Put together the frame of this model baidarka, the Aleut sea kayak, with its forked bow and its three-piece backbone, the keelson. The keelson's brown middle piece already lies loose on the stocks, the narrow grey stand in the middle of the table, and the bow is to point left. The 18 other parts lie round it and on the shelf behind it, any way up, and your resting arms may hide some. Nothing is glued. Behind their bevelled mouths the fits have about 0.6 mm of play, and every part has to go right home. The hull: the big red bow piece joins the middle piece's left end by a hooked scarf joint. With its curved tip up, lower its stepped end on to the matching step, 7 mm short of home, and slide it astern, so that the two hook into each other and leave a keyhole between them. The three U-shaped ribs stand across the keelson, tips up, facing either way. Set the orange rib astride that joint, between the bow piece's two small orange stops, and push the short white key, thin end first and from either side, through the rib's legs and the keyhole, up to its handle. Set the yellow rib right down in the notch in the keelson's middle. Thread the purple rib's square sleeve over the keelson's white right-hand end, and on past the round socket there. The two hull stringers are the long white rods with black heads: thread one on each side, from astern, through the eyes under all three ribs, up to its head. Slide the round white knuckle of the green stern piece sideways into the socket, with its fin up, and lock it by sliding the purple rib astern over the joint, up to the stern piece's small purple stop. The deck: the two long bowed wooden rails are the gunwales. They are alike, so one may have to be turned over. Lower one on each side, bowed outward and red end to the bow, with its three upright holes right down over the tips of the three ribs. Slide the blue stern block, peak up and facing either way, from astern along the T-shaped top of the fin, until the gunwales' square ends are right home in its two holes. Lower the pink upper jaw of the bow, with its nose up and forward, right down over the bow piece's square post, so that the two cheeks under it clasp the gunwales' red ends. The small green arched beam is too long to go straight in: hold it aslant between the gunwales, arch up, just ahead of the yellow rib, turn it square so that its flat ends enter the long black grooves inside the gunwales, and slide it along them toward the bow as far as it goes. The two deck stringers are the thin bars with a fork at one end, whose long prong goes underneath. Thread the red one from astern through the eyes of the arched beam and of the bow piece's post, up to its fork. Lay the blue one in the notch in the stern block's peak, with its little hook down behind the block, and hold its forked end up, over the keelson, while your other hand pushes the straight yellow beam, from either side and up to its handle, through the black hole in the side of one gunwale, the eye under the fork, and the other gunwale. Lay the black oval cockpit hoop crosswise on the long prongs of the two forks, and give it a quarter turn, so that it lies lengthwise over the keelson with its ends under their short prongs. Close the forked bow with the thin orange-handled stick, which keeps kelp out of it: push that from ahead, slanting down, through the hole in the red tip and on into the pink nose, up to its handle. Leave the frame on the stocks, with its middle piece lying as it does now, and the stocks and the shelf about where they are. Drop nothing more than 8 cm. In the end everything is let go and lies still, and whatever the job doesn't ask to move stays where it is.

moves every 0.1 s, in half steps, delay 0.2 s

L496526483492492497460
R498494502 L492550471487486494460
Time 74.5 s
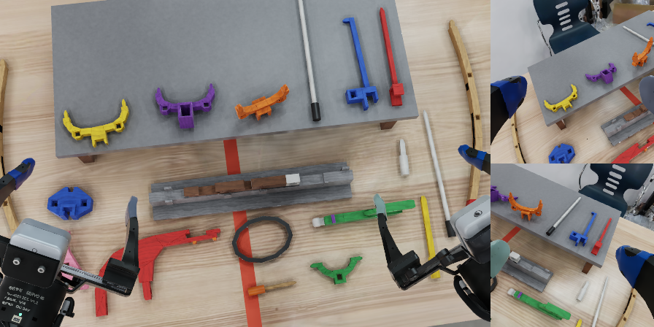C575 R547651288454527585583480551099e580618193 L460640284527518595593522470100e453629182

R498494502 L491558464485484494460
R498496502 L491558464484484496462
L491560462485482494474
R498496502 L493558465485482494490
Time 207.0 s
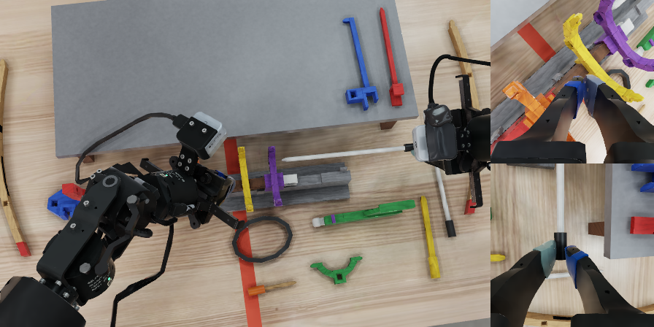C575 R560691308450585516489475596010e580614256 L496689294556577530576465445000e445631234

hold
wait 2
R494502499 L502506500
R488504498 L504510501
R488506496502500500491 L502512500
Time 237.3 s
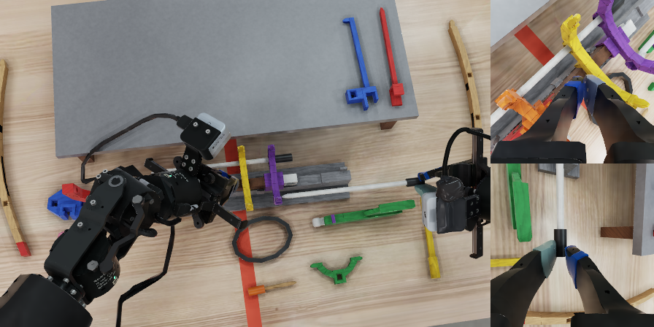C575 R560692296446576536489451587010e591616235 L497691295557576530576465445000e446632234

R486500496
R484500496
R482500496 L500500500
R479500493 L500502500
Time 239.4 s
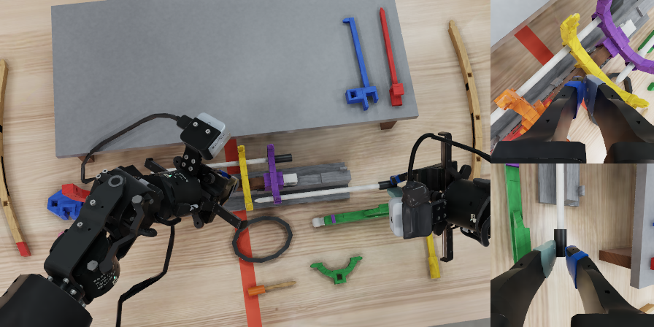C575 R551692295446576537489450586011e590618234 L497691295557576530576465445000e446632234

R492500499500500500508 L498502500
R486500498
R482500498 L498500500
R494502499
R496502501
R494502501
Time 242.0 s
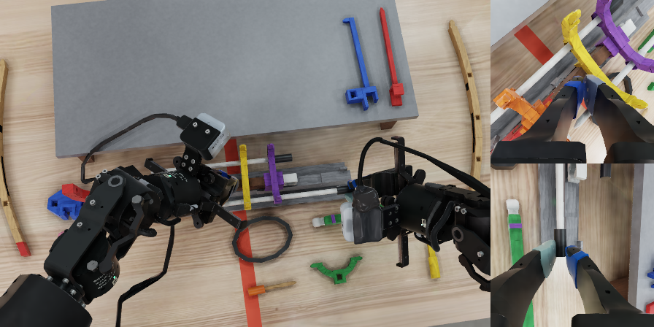C575 R536691293445576536489451586011e586622234 L497691295557576530576465445000e446632234

R490502501
R494500503
R499500506
R503500504
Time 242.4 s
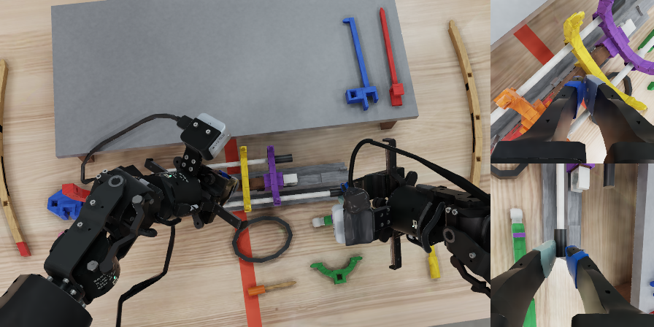C575 R534691292446576535488452587011e586623234 L497691294557576530576465445000e446632234

R503500504 L500500502
R503500504
R505502505 L500502502
R503500504
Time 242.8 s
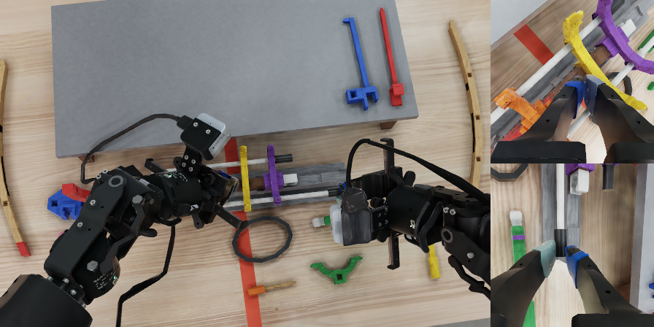C575 R533691292446576535488452587011e585623234 L497691294557576530576465445000e446632234

R503500504
R503502504 L500500500
R503502504
hold
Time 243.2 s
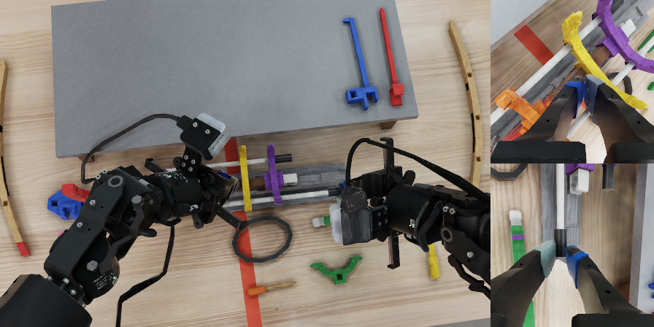C575 R533691293446577535488452587011e585623234 L497691295557576530576465445000e446632234

hold
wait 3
R494500499
R488500496
R484500496
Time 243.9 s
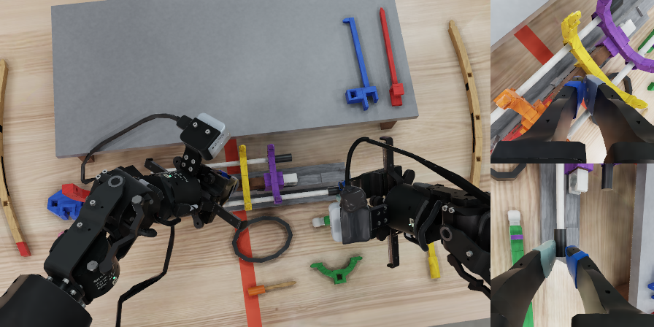C575 R533691293446577535488452587011e585623234 L497691295557576530576465445000e446632234

R485500494
R481498493499496504500
R475498493501496504500
R471498492501496506500
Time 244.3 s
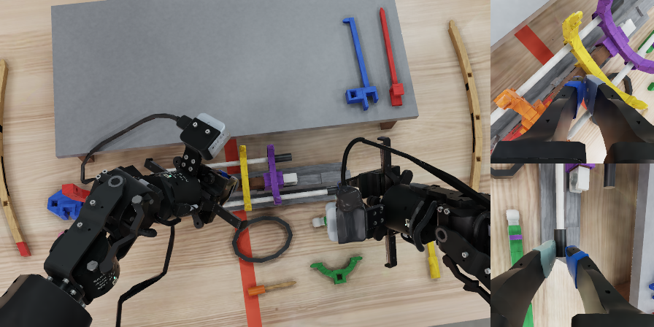C575 R533692293449578536488452587011e585624234 L497691295557576530576465445000e446632234

R500500500500500500500
R500500500500500500500 L502498500
hold
R496498499
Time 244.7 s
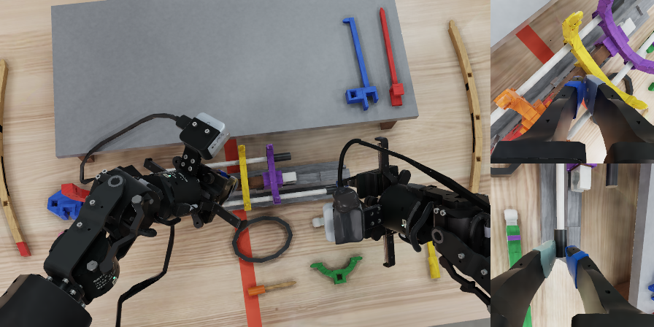C575 R533692294450578537487451586011e584624234 L497691295557576531576465445000e446632234

R498496498504500501500
R501496496510502499500
R499496496508502499500
R497498494
R499500496
R499500496
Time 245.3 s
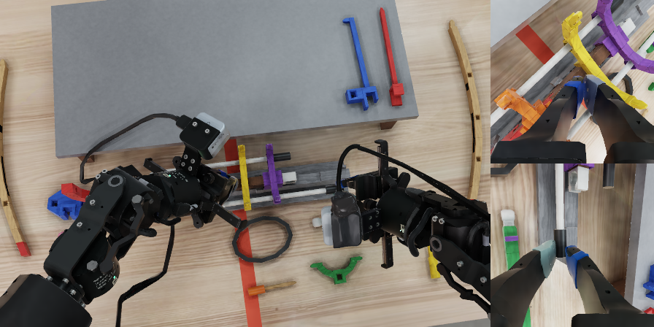C575 R532692294450577541487447584011e585624233 L497691295557576531576465445000e446632234

R499500496
R499500496 L500500500
L500502500
hold
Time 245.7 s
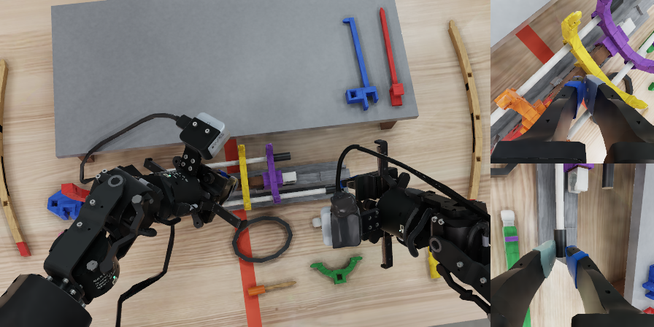C575 R532692294451577541487447584011e585624233 L497691295557576530576465445000e446632234

hold
hold
hold
R494500499
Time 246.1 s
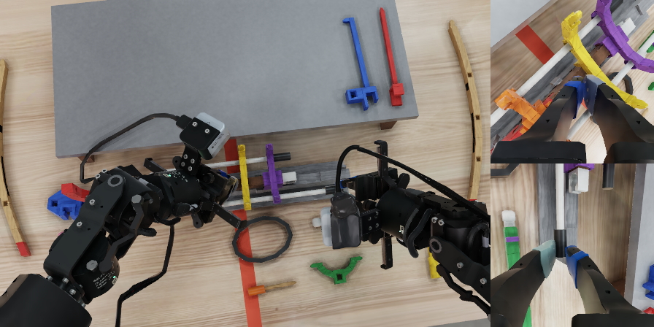C575 R532692293451577541487447584011e585624233 L497691295557576530576465445000e446632234

R488498498
R484498498
R482498500
R480498499
R480498499
R480498499 L498500500
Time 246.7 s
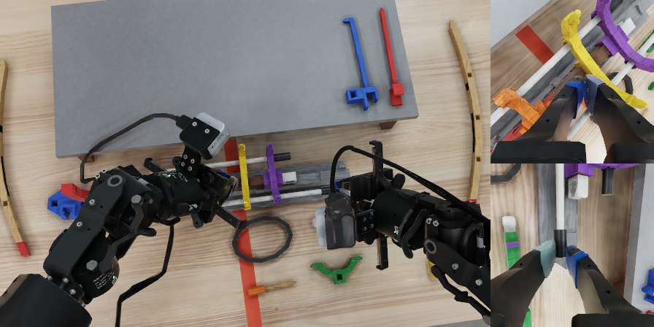C575 R531692293451577541487447584011e584624233 L497691295557576530576465445000e446632234

R482498500498498502500
R480498499
R480498499 L502498500
R486498500
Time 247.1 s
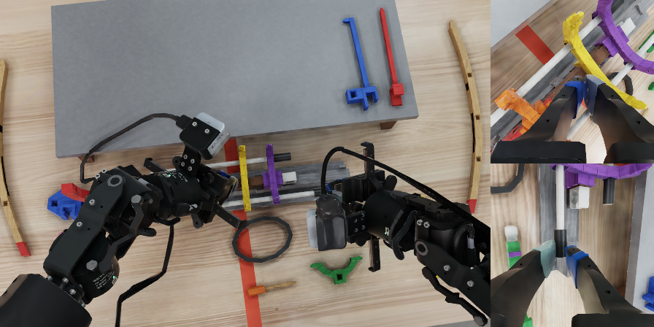C575 R528692293451577540487448584011e583625233 L497691295557576530576465445000e446632234

R492498501
R494498501
R494498501
R494498501
